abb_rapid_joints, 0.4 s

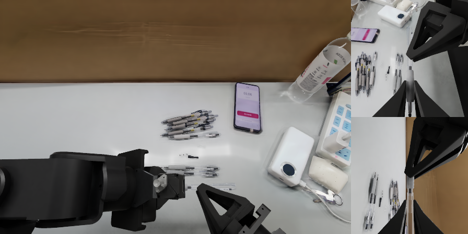R joints -21 20 52 -103 46 19 21, 432 35 129, 77 60 -23, 29 -2 96, 10. L joints 38 -29 -33 80 43 -69 -48, 441 91 134, 8 -74 -67, -99 3 -15, 11. Camera 384 106 485, 48 -7 -87, -5 -100 5
T_ROB_R: MoveAbsJ [-20.9,19.8,51.6,-103.2,46.0,19.1,20.9], vmax, fine, tool0;
T_ROB_R: g_MoveTo 9.6;
T_ROB_L: MoveAbsJ [37.5,-28.5,-32.8,79.6,43.5,-69.1,-48.1], vmax, fine, tool0;
T_ROB_L: g_MoveTo 11.2;

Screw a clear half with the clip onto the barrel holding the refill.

T_ROB_R: MoveAbsJ [-24.2,17.8,45.0,-105.9,26.9,34.8,28.8], vmax, fine, tool0;
T_ROB_R: g_MoveTo 3.2;
T_ROB_L: MoveAbsJ [31.9,-26.9,-24.7,87.7,24.3,-70.5,-35.4], vmax, fine, tool0;
T_ROB_L: g_MoveTo 5.2;
